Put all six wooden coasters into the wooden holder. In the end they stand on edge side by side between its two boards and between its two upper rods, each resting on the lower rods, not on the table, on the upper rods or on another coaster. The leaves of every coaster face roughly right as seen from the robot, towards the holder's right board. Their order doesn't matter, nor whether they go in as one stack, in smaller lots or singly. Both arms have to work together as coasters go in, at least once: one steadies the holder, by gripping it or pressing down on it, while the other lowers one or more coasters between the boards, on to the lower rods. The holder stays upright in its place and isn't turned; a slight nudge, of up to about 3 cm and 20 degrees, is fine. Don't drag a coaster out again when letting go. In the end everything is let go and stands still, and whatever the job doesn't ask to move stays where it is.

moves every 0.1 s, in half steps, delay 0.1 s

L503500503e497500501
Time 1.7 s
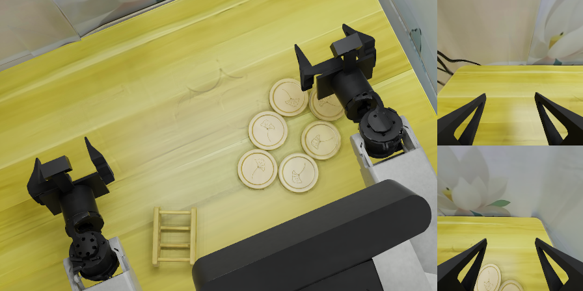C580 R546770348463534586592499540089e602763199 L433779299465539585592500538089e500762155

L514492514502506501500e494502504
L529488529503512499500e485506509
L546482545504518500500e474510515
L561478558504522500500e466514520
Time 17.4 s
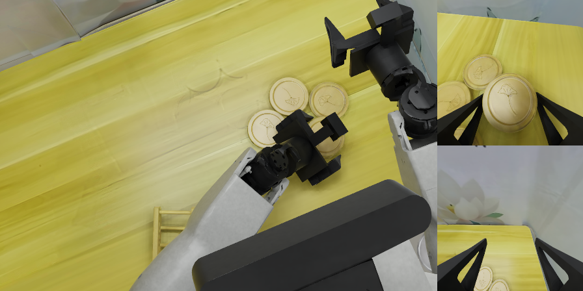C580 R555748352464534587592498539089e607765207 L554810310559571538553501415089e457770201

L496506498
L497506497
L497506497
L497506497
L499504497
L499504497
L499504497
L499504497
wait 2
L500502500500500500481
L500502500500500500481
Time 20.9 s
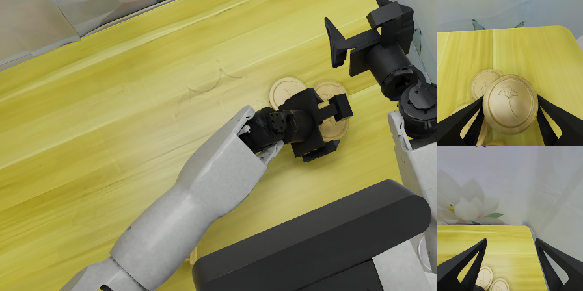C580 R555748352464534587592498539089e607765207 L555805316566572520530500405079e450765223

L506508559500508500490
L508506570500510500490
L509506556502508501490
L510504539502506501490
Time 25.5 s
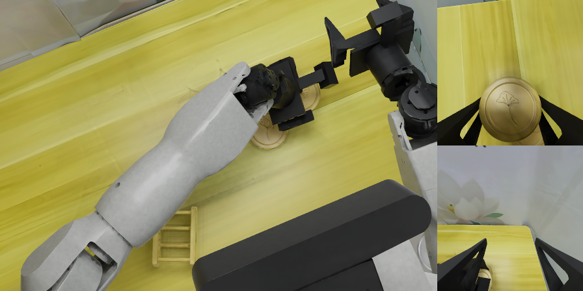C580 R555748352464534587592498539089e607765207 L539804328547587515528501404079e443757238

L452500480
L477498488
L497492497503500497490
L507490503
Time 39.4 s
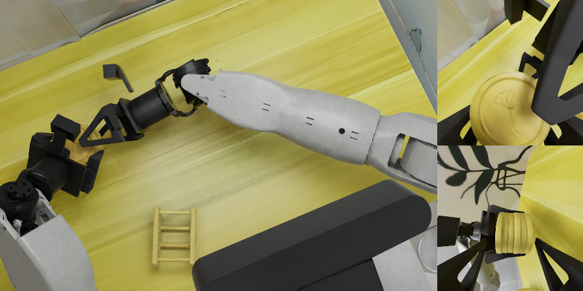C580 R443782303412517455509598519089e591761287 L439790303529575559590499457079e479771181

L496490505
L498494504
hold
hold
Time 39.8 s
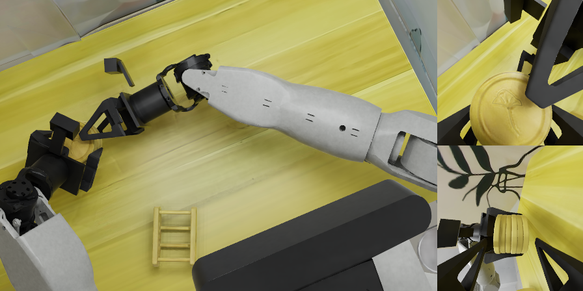C580 R443781305412516456509598519089e591761287 L439789304529575560590500457079e479772181

hold
R497500497500502500460
R492500492500502500460
R494502493500500500470e503490519
R498500495500498500490e504488521
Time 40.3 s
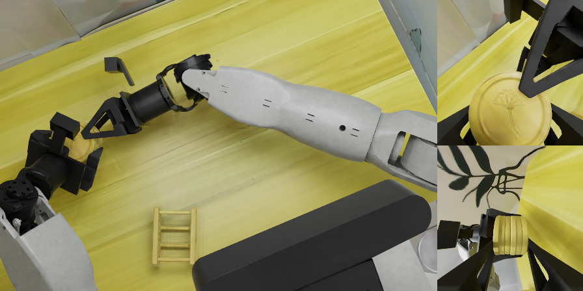C580 R443781305411516458509598518055e591761288 L439789304529575560590500457079e479772182

R500502494501498498491
R502500496500498500492
R500500494
R502502494
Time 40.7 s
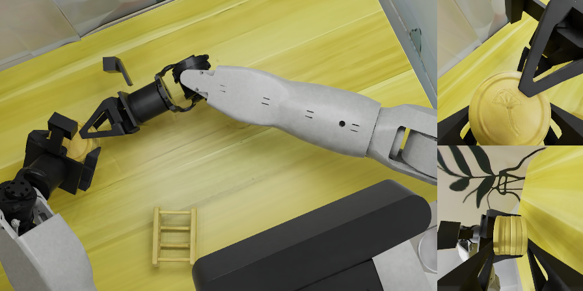C580 R442781306411516458509598518055e591760290 L438788304528575560590500457079e479772182

R502502494
R502502494
R502502494
R502500496
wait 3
L491500481500500500514
L481500462500500500512
Re507482531 L470498438500500500510
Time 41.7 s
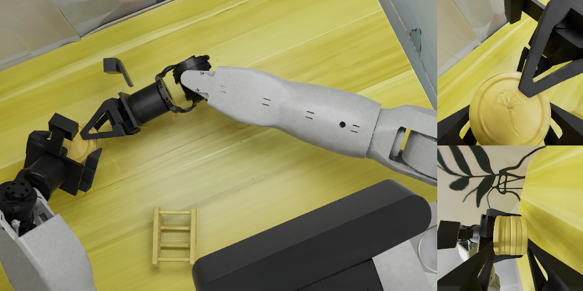C580 R442782304411516456509598519054e591760290 L438788303529574561590500457084e479771180

R496496509e509476541 L461508421
R499492519 L467516445498494499500
R500488530 L470518474500488500500
R502482522512492498490 L490516498504492495500
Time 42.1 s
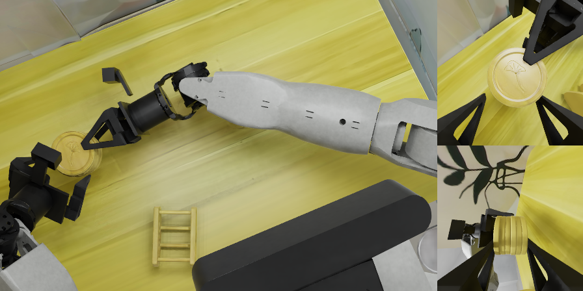C580 R443783302412517455509598518054e592757294 L432788292528574561591499459090e480770173

R507480509521478496490e498448577 L503518503506494492500
R511456515536460496490e487416616 L507520499506498490500
R516438530549450497490e479392634 L509518493508502490500
R523432533559440499490e470372641 L516516487510508491500
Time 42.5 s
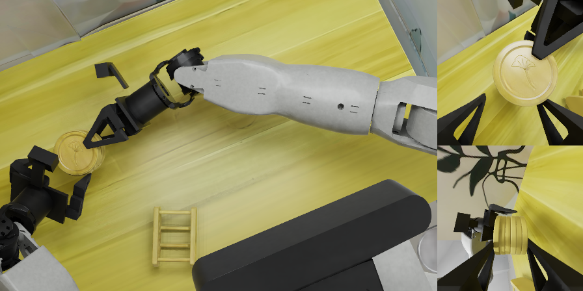C580 R444780303421526444507594534054e591749305 L433790293532567566591496460090e484770174

R527430533567432500490e463352647 L524518480510512491500
R533432525573424502490e456334648 L531516472510518491500
R539432521578418504490e451312649 L535516467510522491500e492490462
R543434516581410508490e447298643 L542514461511528489500e480488455
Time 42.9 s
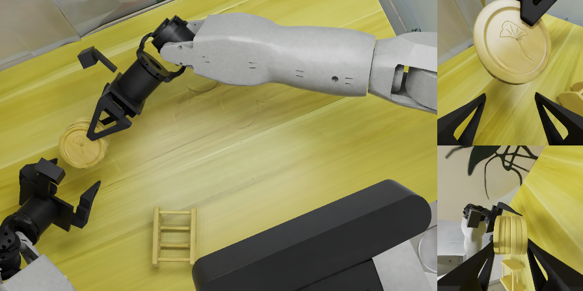C580 R446774305433538436497585553054e588738318 L439791290543559568587494450090e486769171

R550432514587404510490e444288635 L545514454511532489500
R558434511590400513490e444288624 L549512449513538490500
R562434508590394518490e446292610 L558508448514542488500e451482447
R567438500592392519490e450306594 L565506443514548486500e428474438
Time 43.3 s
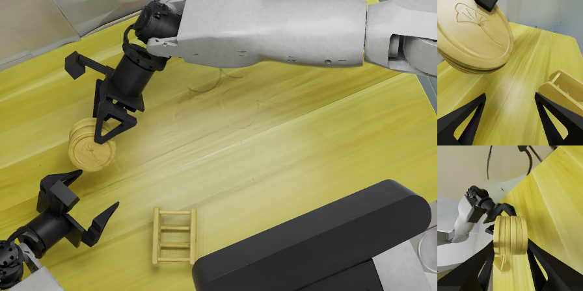C580 R450769304451553431475567570054e583721330 L452790282567545559569494428090e481767163

R572444493589390520490e456322579 L566506430514552488500
R575454486585392520490e465346563 L569508423512558488500
R575460481578398520490e473370549 L578504426513560484500e409472462
R570468473568408518490e484402534 L575500438511554483500e398468464
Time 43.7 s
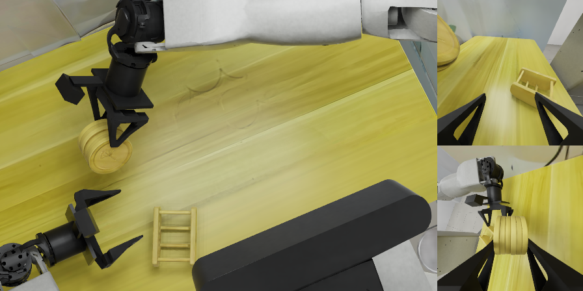C580 R457763301473573437439538570054e579706338 L468790269589531534536497407090e469763156

R559476468554424516490e492436520 L559500436510552487500e391466470
R544488462538444513490 L528504449505536493500e405468478
R538502460526458511490 L506508474500516500500
R539512458521464507490e505508498 L489506495
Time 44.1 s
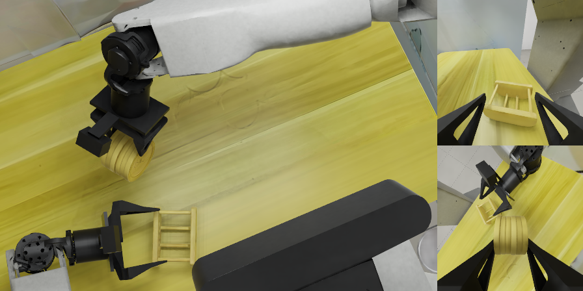C580 R465760295487587453413513548054e577696341 L477789261596523513514499401090e457759152

R537508459519466506490e507524494 L490504502e444476490
R534512449515470506490 L496504500e430468486
R543524444514470504490 L492508494e424464486
R545526445514470502490e504530491 L483506495
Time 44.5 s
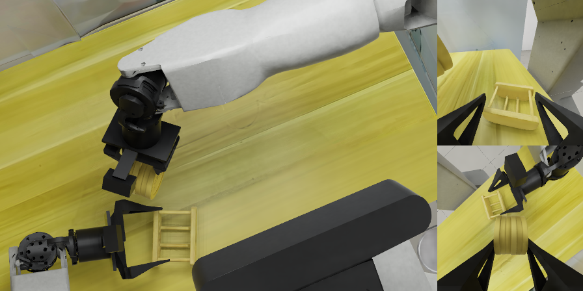C580 R472762286493593464404504529054e578698341 L477789261596523513514500401090e449756151

R539520449514472502490e505542487 L495504502
R536526439510478502490 L508502501e442470493
R547538429507478499490 L507502499e430462492
R547538429508480497490e501550481 L492502492e431462495
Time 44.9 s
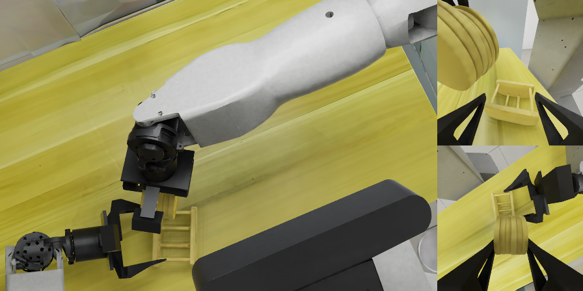C580 R479766277497596473401500512054e578704339 L477790262596523514514500401090e443753150

R541536433509484499490e503566473 L482498501
R534534438504490500490e508566471 L502498505
R538534440500490496490 L513500499e466480499
R525522465499494497490 L508502497e460476498
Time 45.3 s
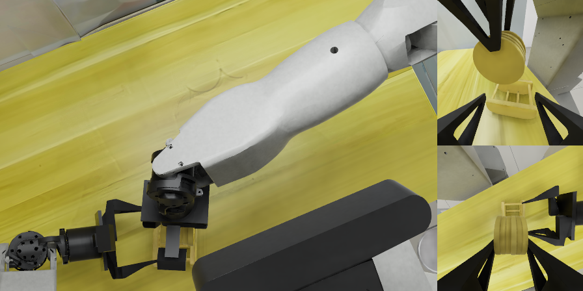C580 R486772265499598478400500504054e578713335 L475789262596525514514500401090e436749150

R510510487e512536481 L496502494
R503504499e513532484 L490498504
R508510492
R518514492496496494490 L507502499
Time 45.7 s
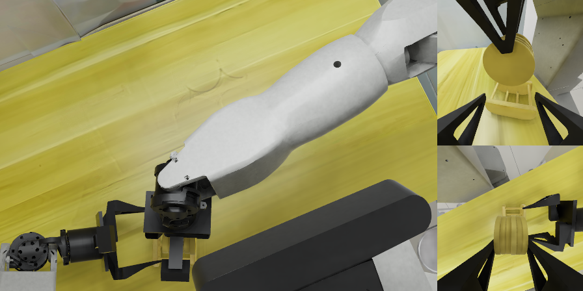C580 R486773263498598479400498503054e579718332 L475790262596525513514500401090e432747150

R510506498 L503500497
R504504502
R503504503
R504504502
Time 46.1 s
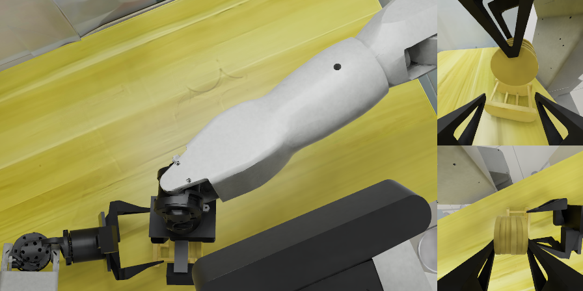C580 R488774262500597478400501501054e579719332 L475790261596525513514500401090e432747150

hold
hold
hold
hold
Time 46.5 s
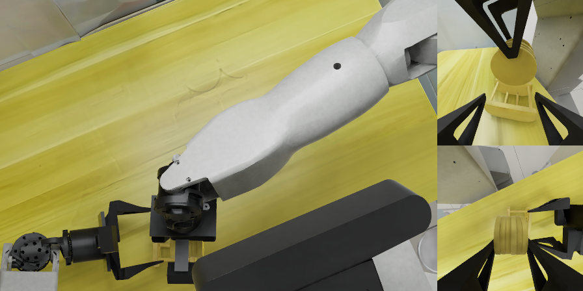C580 R488774262501597478400501501054e579719332 L475790261596525514514500401090e432747150

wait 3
L500504500
L502508501
L502508501
L502510501
L502508501
L502508501
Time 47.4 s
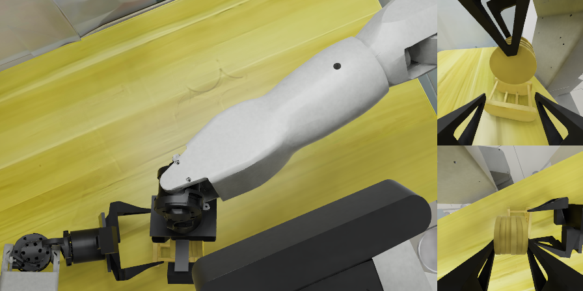C580 R488774262501597478400501501054e579719332 L475791261596525513514500401090e432747150

L502508501
L504510502
L504510502
L504510502
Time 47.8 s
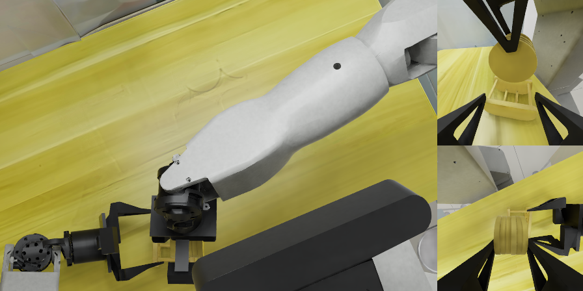C580 R488774262501597478400501501054e579719332 L475792261596525513514500401090e432747150

L504508502
L504506502
L503506503
L504508502
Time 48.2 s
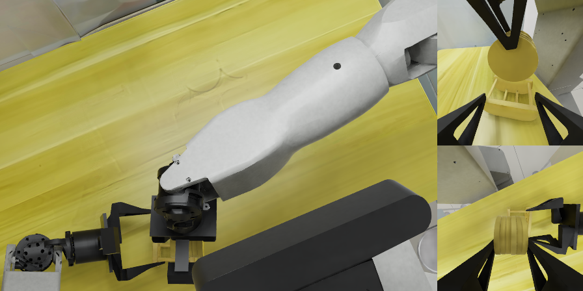C580 R488774262501597478400501501054e579719332 L476793261596525513514500401090e433748150

L502508501
L503510499
L503510499
L503512499
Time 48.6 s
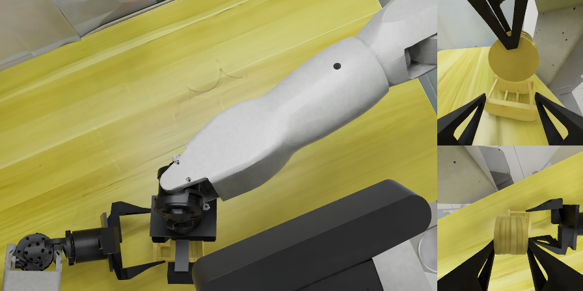C580 R488774262501597478400501501054e579719332 L476793261596524514514501401090e433748151

L503512499
L503512499
L503512497
L503514497
L502512496
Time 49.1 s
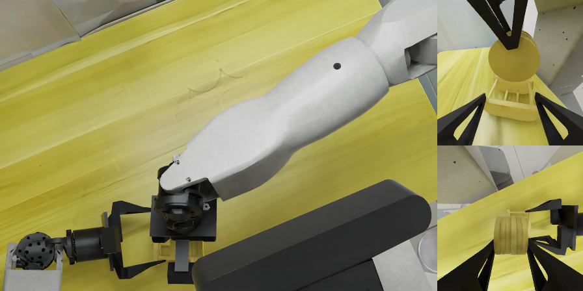C580 R488774262501597478400501501054e579719332 L476793262596524514513502401090e433748151

L499512497
L499512497
R488500504501502503490 L499512497
R475502507501504503490 L499510497
R474508506e494530482 L502510496
R478512500e497538477 L501510498
R491516490 L499512497
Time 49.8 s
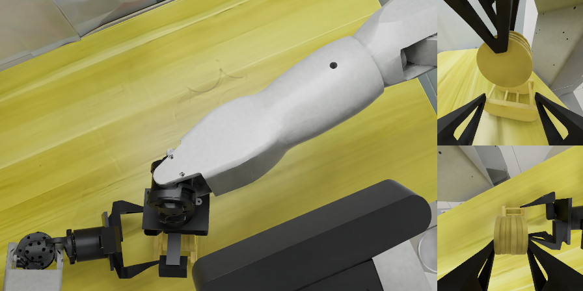C580 R484774265498598479400499503054e578720331 L476793262596524514513502401090e433748151

R502516486 L499512497
R499506493 L499510497
R496500498e501512492 L502510496
Re503510493 L501510498
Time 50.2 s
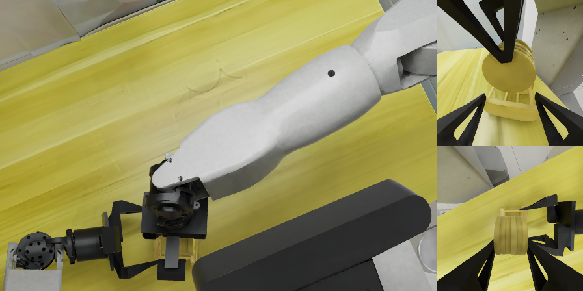C580 R484777263500598478400500503054e578724329 L476793262596524513513502401090e433748151

L499510497
R502502496 L499510497
R500502496 L500510496
L502512496
L499512497
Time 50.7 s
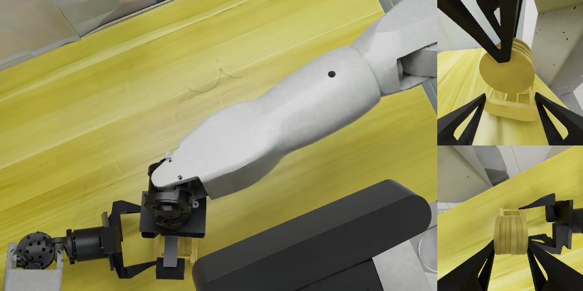C580 R483777264499598478400500503054e578724328 L476793262596524513513502401090e433748151

L501510498
L500510496
L500512496
R496504498 L501510498
R494508498 L499512497
R494512498 L499510497
R494514500 L500510496
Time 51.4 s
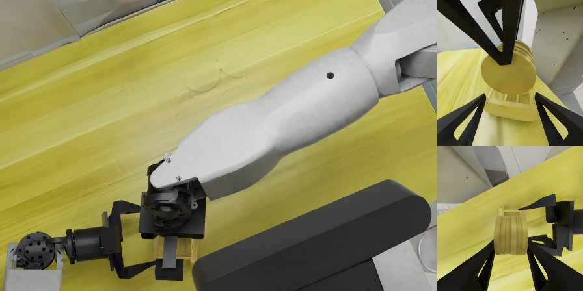C580 R483778263499598478400500503054e578725328 L476793262596524513513502401090e433748151

R496510500e504520486 L501512498
R496508498e504522484 L499512497
R498510495 L499510497
R495510496 L500510496
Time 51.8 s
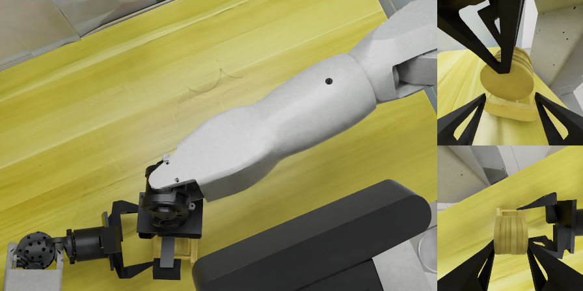C580 R482780263499598479400500503054e578728326 L476793262596524513513502401090e433748151

R492508499 L499510497
R493508497 L502512496
R495510496 L500512496
R497512497 L499512497
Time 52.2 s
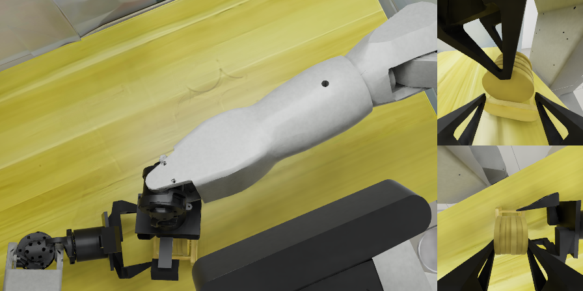C580 R481782263500598478400501503054e578730325 L476793262596524513513502401090e433748151

R499514497e508518486 L499512497
R501512498e510520487 L502512496
R501512498 L500512496
R502514501 L499512497
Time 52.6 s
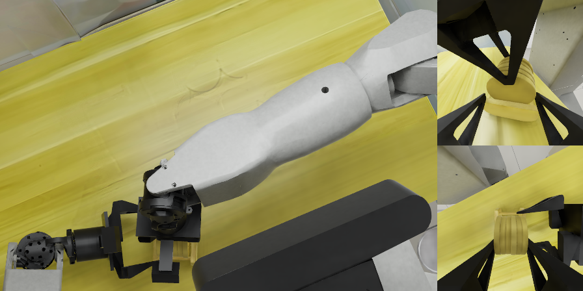C580 R481784262500598478400501503054e578732323 L476793262596524513513502401090e433748151

R501510503 L502512496
R501506503 L500512496
R500502504 L499512497
L501512498
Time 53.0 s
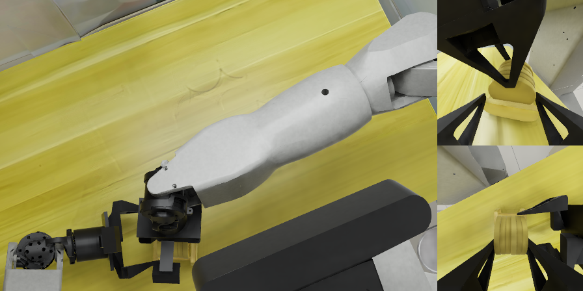C580 R481786262500598478400500503054e578733323 L476793262596524513513502401090e433748151

L500512496
L499510497
L499510497
L500512496
L500512496
R499506502500500500508 L499512497
R499512502 L501512498
R499516502 L500512496
R499514502 L500512496
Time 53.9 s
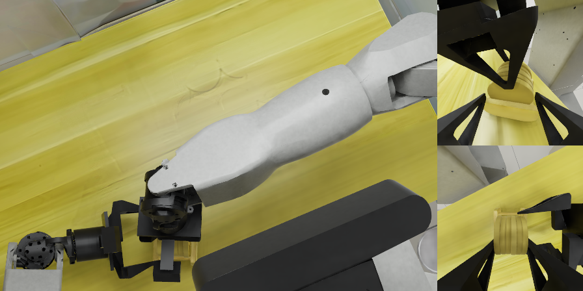C580 R481787262500598478400500502055e579733322 L476793262596524513513502401090e433748151

R500514500e509518484 L500512496
R500516500e510522482 L500512496
R501516498 L500512496
R501514498 L502512496
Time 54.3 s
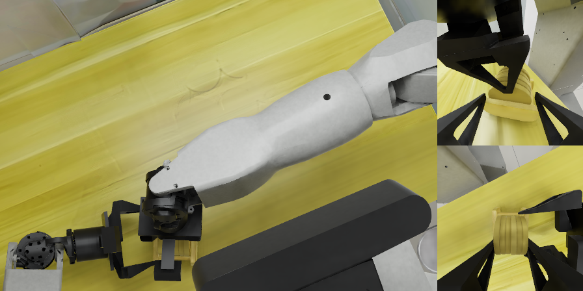C580 R482790263500598478400500502055e580735320 L476793262596524514513502401090e433748151

R501514498500500500508 L499512497
R500516500 L500512496
R497520501e507518483 L500512496
R497522501e508522482 L502512496
